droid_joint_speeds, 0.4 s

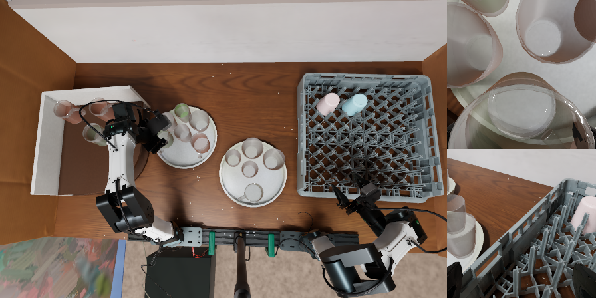R joints -64 82 47 -79 -73 -114, 215 -334 207, 83 50 -25, 52 -85 0, 72. L joints 18 108 85 -59 19 65, 378 320 127, 22 -25 -94, -75 -66 0, 71. Camera 146 7 1042, 20 7 -98, 3 -100 -6

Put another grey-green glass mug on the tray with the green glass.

[0.00, 0.00, 0.00, 0.00, 0.00, 0.00, 0.25, 0.00, 0.07, -0.24, 0.31, 0.00, 0.00, 0.38]
